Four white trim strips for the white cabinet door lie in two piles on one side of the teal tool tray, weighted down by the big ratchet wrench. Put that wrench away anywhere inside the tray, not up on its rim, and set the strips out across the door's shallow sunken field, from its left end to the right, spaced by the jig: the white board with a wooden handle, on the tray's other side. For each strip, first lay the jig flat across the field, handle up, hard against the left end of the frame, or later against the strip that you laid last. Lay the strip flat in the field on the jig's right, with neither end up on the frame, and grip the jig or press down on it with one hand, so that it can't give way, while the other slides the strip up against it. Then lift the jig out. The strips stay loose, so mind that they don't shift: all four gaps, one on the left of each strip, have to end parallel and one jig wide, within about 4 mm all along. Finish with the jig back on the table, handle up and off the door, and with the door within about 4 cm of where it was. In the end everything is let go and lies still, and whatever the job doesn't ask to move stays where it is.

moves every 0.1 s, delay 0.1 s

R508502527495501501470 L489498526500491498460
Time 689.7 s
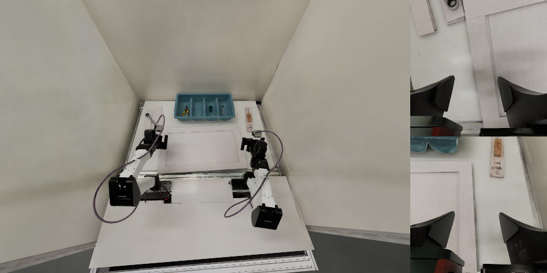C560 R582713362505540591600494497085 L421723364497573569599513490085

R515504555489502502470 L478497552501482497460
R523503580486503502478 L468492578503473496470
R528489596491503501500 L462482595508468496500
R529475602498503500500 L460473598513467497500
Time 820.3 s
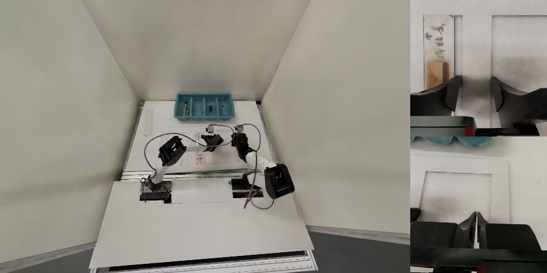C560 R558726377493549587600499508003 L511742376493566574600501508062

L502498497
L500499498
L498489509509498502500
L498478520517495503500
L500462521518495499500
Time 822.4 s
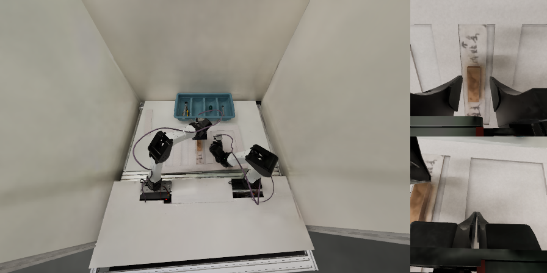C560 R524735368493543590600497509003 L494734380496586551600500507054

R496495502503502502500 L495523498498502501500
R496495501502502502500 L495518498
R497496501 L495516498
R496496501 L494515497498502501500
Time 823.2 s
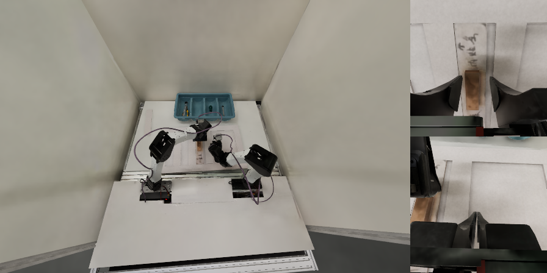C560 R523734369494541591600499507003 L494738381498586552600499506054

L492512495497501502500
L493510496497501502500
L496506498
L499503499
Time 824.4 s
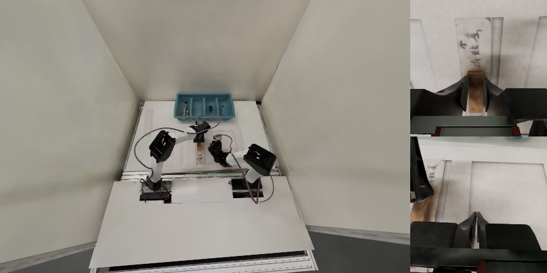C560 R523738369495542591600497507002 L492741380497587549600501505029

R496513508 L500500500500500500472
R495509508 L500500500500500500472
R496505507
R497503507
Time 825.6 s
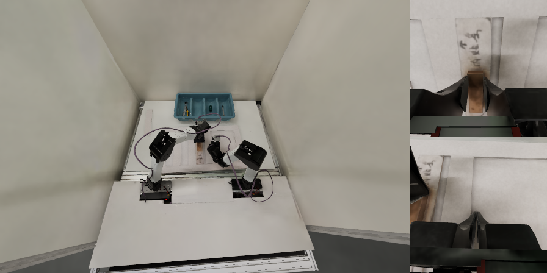C560 R521742372494541591600499507002 L492741380497587549600501505029

hold
hold
hold
hold
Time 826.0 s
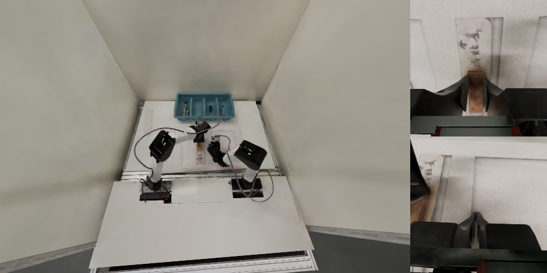C560 R521742371493541591600499508002 L492741380497587549600501505029

R501502499
R501502499
R501503498
R501502498499500499500
R501502498499500499540
R501501498499500499540
R501501498499500499535
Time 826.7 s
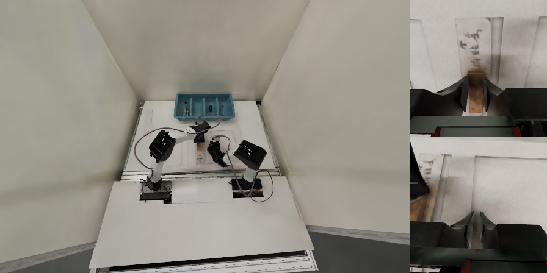C560 R521742371493541591600499508041 L492741380497587549600501505029

R501501498499500500508
R501502498499500500505
R501502498
R501501498
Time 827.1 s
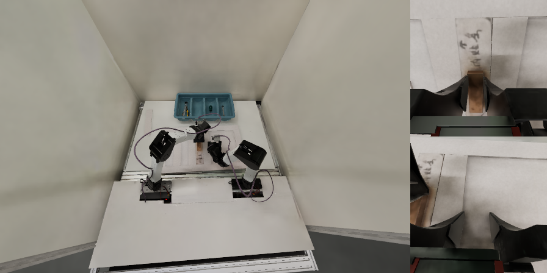C560 R521742371493541591600499508047 L492741380497587549600501505029

R501501499
hold
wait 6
R500501499500499499505
R501501499500500499505
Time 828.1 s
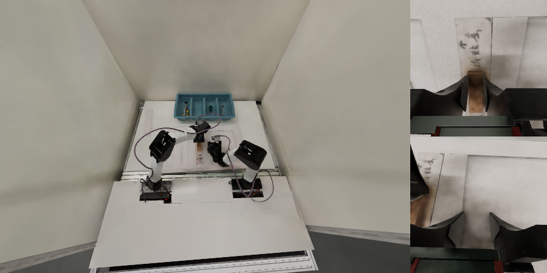C560 R521742371493541591600499508048 L492741380497587549600501505029

hold
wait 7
R502492504504502500500 L502488501502500498490
R505484509508506500500 L503476503505500496490
R514473510510507500500 L504465504507500494490
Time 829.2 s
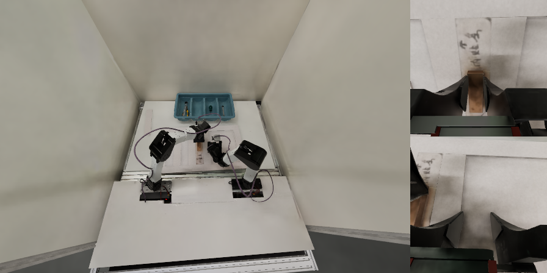C560 R521742371494541591600498507051 L492741380497587549600501505029

R522464510512508501500 L505453506509500491490
R538457507510506502500 L506447507510500490490
R551452506508505502500 L507446507510500490490
R567462509503503501500 L533464501504500495490
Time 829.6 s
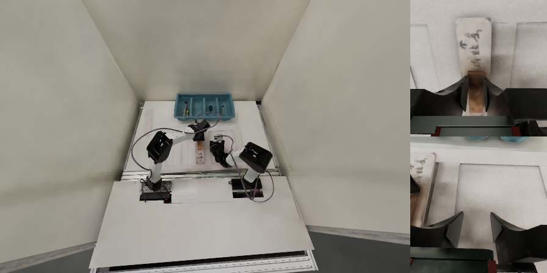C560 R533731373499533594600501501051 L494731381502584554600495505029

R573476509498499499500 L559482495498500499490
R578494509492496496460 L581494492494500502490
R578505507488492495460 L589508483491499505490
R571507507487488495465 L562516479489497508490
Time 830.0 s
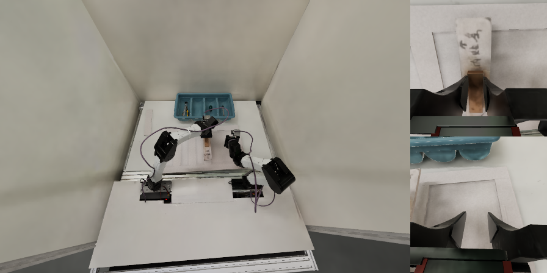C560 R559724377506535594600502493014 L517730382505585552600494500029

R565508506487485497491 L536515485490495508490
R547506505489482498500 L505508492493494507490
R534497509493482499500 L491502499496494505490
R517488513499483499500 L486497500498495503490
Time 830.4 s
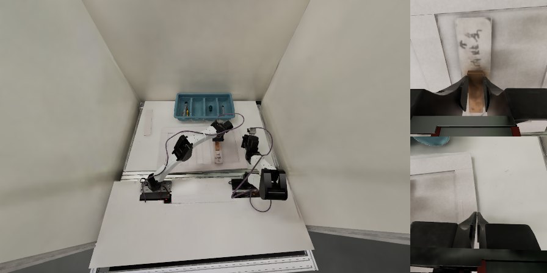C560 R584730376503550586600501496002 L527738378498590544600501501029

R511485514501485499500 L489494504500496501490
R506485512503489498500 L492494505501496500490
R505485512504492498500 L494494504501497499490
R503484512505494498500 L496494502501497499490
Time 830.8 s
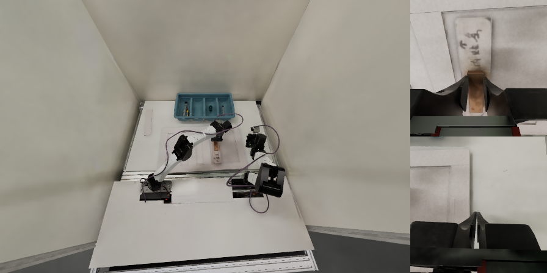C560 R585730376495552585600502504002 L525739379496590543600503502029

R503484512505496498500 L498492502502498499490
R504484513505497498500 L498490502502498498490
R504483513505498498500 L498490502502498498490
R504483513505499498500 L498490502502498498490
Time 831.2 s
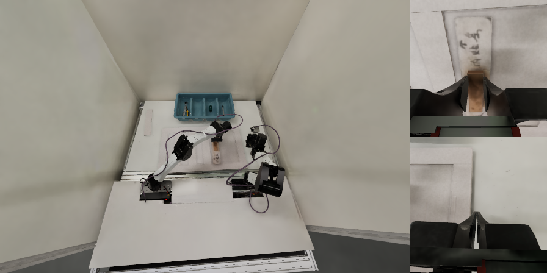C560 R585730376493553585600503506002 L525740379497590543600503502029

R505483513505499498500 L498488502
R505485511505499498500 L498488502
R503491507504499499500 L499488502
R501496503 L499489501
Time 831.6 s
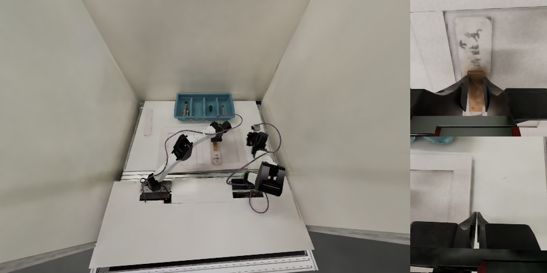C560 R586727379493550586600501507002 L524739380497590544600502504029

R500497503 L500491500
R500498502 L500495500
hold
L500503499
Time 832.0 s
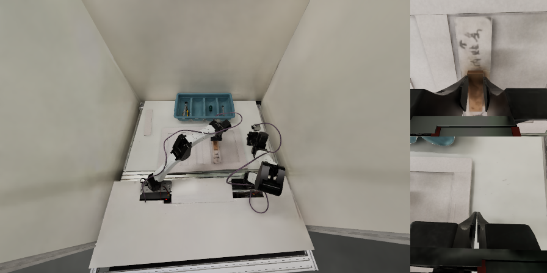C560 R586726380493548587600501508002 L524736380498590545600500504029

L500503500
L501503500
R500502499 L501503500
R500502498 L501503500
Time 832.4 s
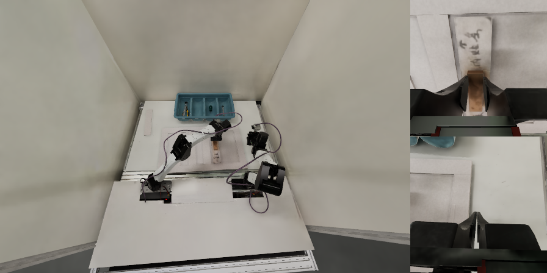C560 R586726380493548587600501508002 L524736380497589545600501505029

R500502498 L501503500
R500502498 L501503500
R499502499 L501503500
R499502499 L501503500
R499502499 L501503500
R499502499 L501503500
R499502499 L501503500
R499502499 L501503500
R499502499 L501502500
R499502499 L501502500
R499502499 L499506500499500501490
R499502499 L497509501
R499502499 L495513501498499500490
R500502499 L495516500
R500502499 L495514500
R500502499 L497506503
R499502499 L498501505
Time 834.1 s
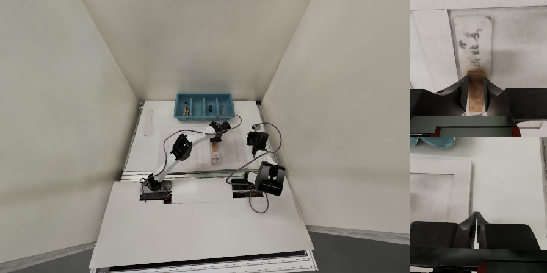C560 R586726380493548587600501508002 L523740379495590543600503505029

R500502499 L498501506
L497501507501499498490
L497501507
L497502505
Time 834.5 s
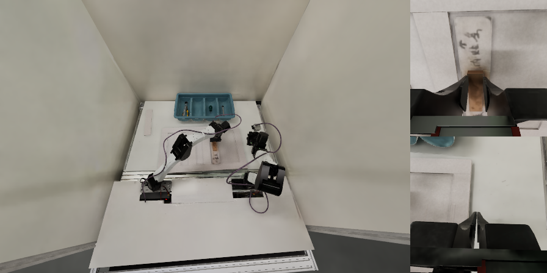C560 R586726380493548587600501508002 L523740380496590544600502505029

L496502505502500500490
L496502505
L495502505503500500490
L495502505
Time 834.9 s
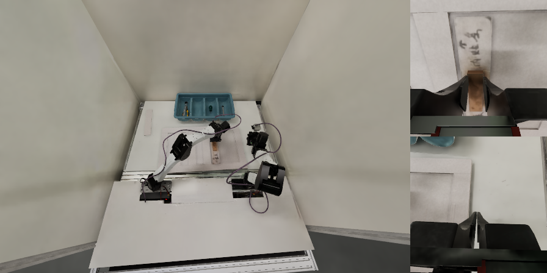C560 R586726379493548587600501508002 L523740380497590544600501505029

L495502505
L495502505
L495502505
L495502505
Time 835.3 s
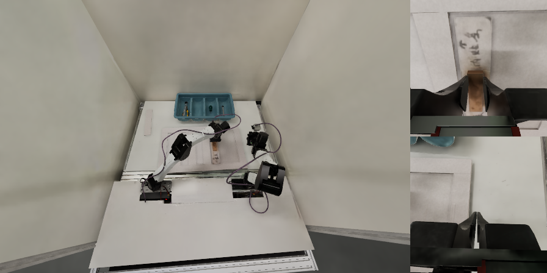C560 R586726379493548587600501508002 L523740380498589545600500505029

L496502505
L496502504
L496502504
L496502502
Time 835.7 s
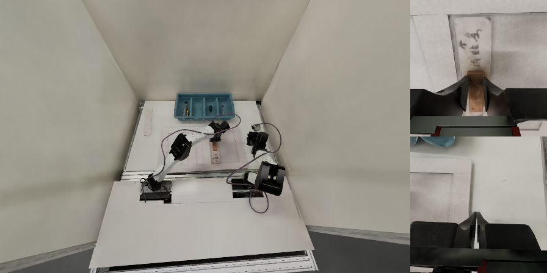C560 R586726379493548587600501508002 L523740381498588547600500505029

L496502500
L500501497
L500501497
L500501497
L500501497
L500501497
L500501497
L500501497
L500501497
L500501498
L500501497
L500501498
L500501498
L500501498
L500501498
L500501498
L500501498
L500501498
L501500498
hold
L500500499
L500500499
L499500498
L498500498
L498500498
L497501497
L496501497
L496501497
L496501497
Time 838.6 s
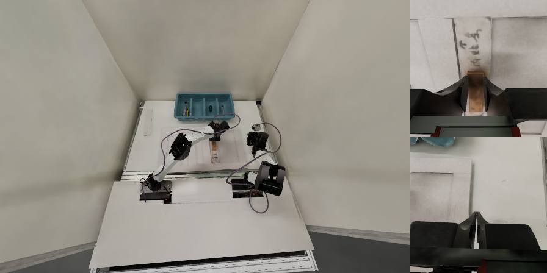C560 R586726379493548587600501508002 L522741382497588547600501505029

L497501497
L498500498
L498500498
L498500498
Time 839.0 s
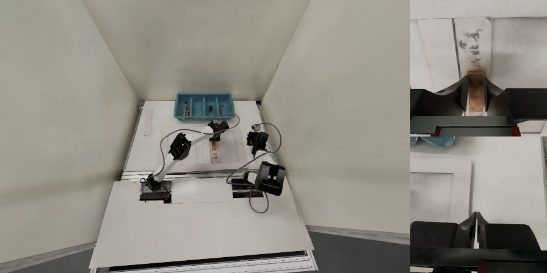C560 R586726379493548587600501508002 L522741382497588547600500505029

L498500498
L499500498
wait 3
L499499498
L499499498
L499499498
L499499498
L499499498
L499499498
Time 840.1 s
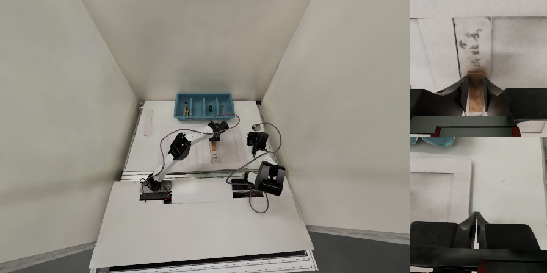C560 R586726379493548587600501508002 L521741381497588547600501505029

hold
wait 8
L504492507504499497490
L508485513506498494490
L508485513506498494532
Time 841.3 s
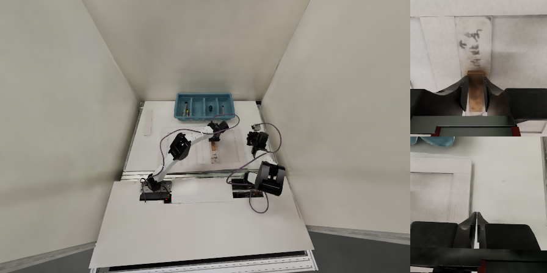C560 R586726379493548587600501508002 L520741381496588546600501506029

L508486512505499495532
L508486510505499495530
L510486512506499495500
L511485513506499494500
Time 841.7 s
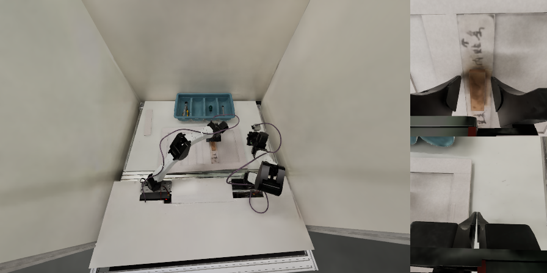C560 R586726379493548587600501508002 L519741380495589545600503506060

L512485513506499494500
L512485513506499494500
L512485513506499494500
L511486512506499494500
L509476510507499493500
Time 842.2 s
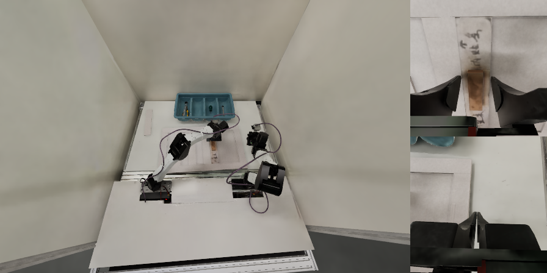C560 R586726379493548587600501508002 L522739382498587549600499506060

L506466508507499493500
L505455506507500491500
L504450505507500491500
L500457504506500492500
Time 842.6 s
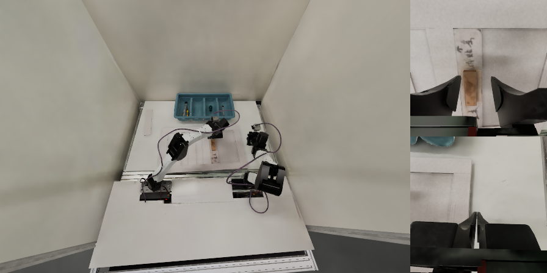C560 R586726379493548587600501508002 L524727384505584554599490506060

L495467504504500494500
L471484507503499498516
L446498510503499501516
L423510511502499504512
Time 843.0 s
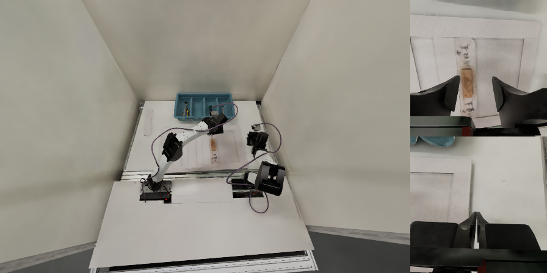C560 R586726379493548587600501508002 L518718386508580559599484507075

L416509516503500503500
L420508518505502501500
L423510517505504501500
L426513514504506501500
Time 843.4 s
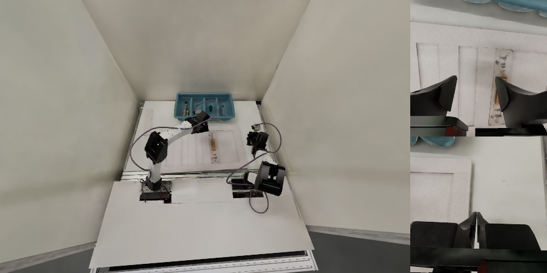C560 R586726379493548587600501508002 L485718391501578563598488514076

L427514514503506502500
L427515514503507502500
L427515513503507502500
L427516512503508502500
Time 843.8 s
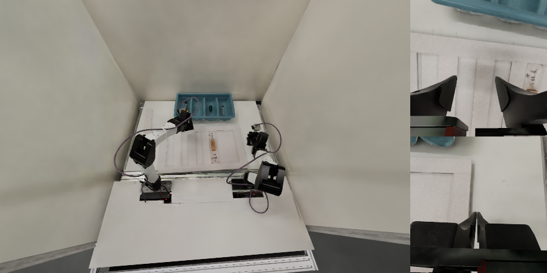C560 R586726379493548587600501508002 L461719396497575566598489517076

L427515512503509502500
L428515514503509503500
L430515515503510503500
L433516520504510503500
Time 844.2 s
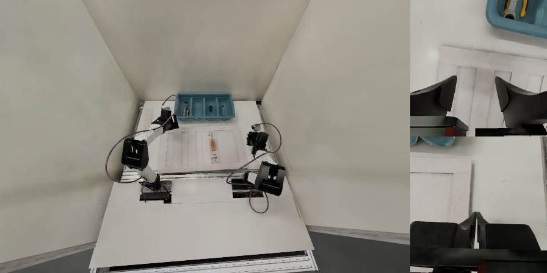C560 R586726379493548587600501508002 L429720401492571569598491520076

L436516525504510503500
L439517533504510503500
L442521541504510504500
L444518552505510504500
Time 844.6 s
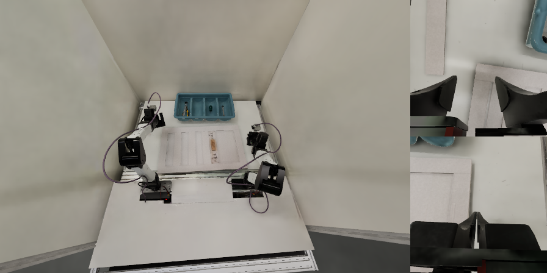C560 R586726379493548587600501508002 L408721407489568572598494521076

L445512558508509504500
L450509558508509504500
L454510554508508504500
L466512543506508503500
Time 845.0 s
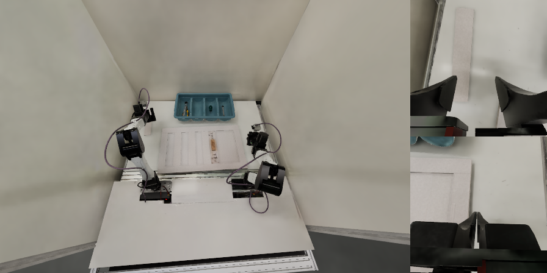C560 R586726379493548587600501508002 L387721423485562577598498521076

L475514535504508502500
L487515525502508501500
L493515520501508500500
L500518513500507499500
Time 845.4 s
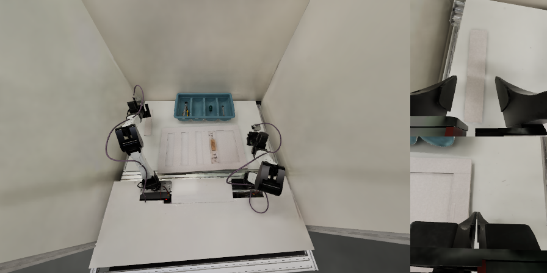C560 R586726379493548587600501508002 L378720431483557580598500520076

L503519509499507499500
L505521506498507498500
L505521506499507498500
L505520505499506498500
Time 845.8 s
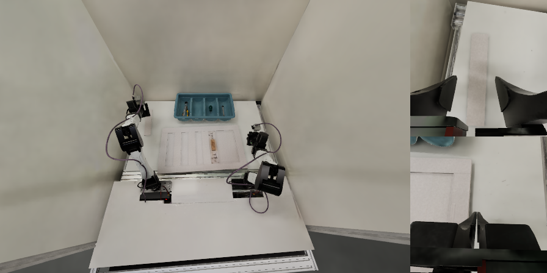C560 R586726379493548587600501508002 L378720433484557581598501519076

L506521505498506498500
L505519504498505498500
L504513503499504499500
L502502502
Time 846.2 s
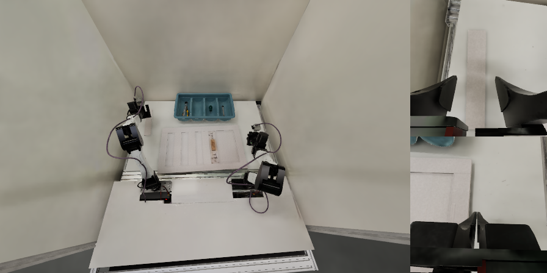C560 R586726379493548587600501508002 L379727433489559580599499515076

L501494502
L500494501
L499495500
L499496500
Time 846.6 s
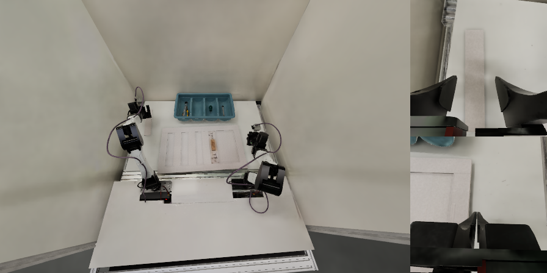C560 R586726379493548587600501508002 L379726434489558581599499514076

L500497499
L500497499
L500497499
L500497499
L500497499
L500497499
L500497499
L500497499
L500497499
L499497499
L499497499
L500497499
L500498499
hold
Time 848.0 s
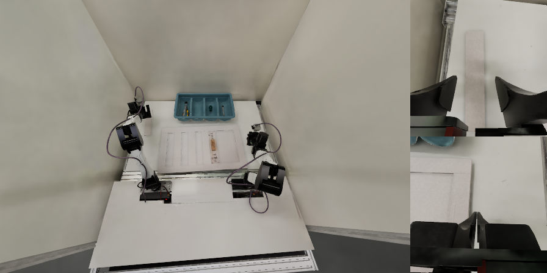C560 R586726379493548587600501508002 L379725434489557581599499514076

L500502499
L500503499
L500503499
L498519503
L495534507
L493547509
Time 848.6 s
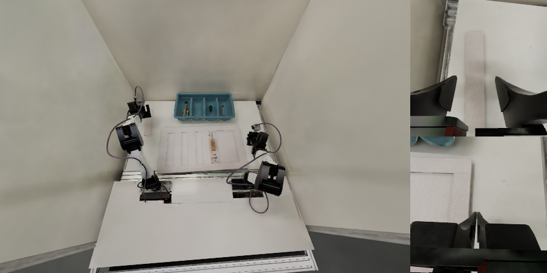C560 R586726379493548587600501508002 L379724435489556582599500514076

L492561510
L494565506496499498500
L495558503496499499500
L497543501
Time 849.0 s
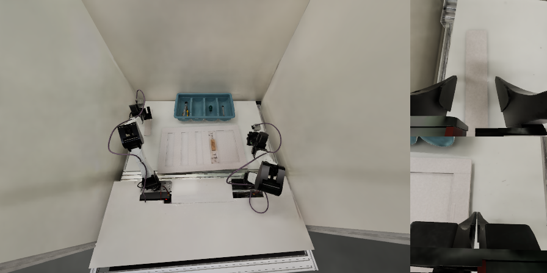C560 R586726379493548587600501508002 L377736437489557581599500514076

L498534501
L499531499
L500533498497500499500
L500534496496500498500
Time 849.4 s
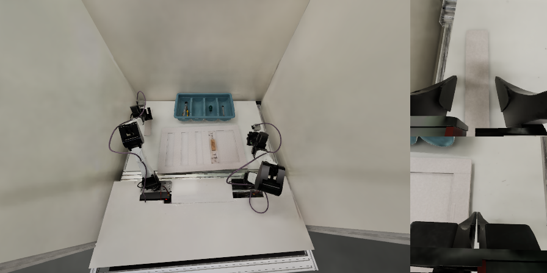C560 R586726379493548587600501508002 L377736438488555583599500514076

L501534495496500498500
L501533495495500498500
L501532495495500498500
L501529494495500498500
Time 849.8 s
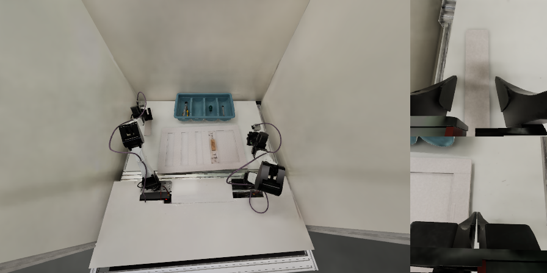C560 R586726379493548587600501508002 L377740438488556582599500514076

L500519495497500499500
L499506498
L499498501
L500498501
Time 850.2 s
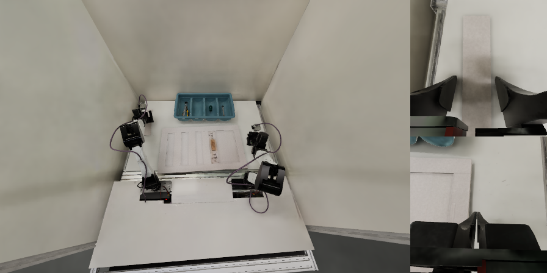C560 R586726379493548587600501508002 L377745437489558581599499514076

L500498501
L500498501
L500498501
hold
L500498501
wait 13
L500501499499500500482
L500503497498499500482
L500503497498499500487
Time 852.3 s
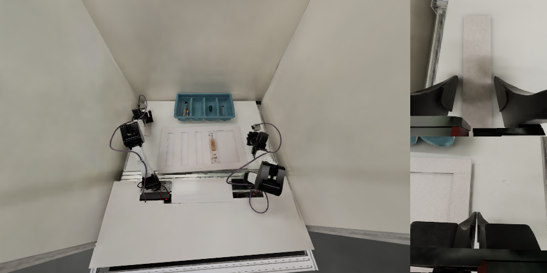C560 R586726379493548587600501508002 L377745437489558581599499514059

L501503497
L501503497
L501503497
L501503497498500499460
L502503497498500499460
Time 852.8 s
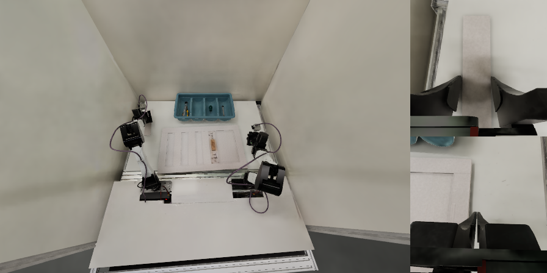C560 R586726379493548587600501508002 L377745437488558580599499515053

L502503497498500499460
L502503497498500499460
L502503497498500499460
L502502497
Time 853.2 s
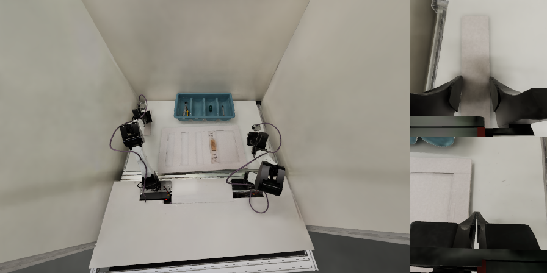C560 R586726379493548587600501508002 L377745437488558580599499515053

L502502497
L501485499501500500490
L500468501504500501490
L500451502507500503490
L499435505511500504490
L505426497514500505490
L512424488515500505490
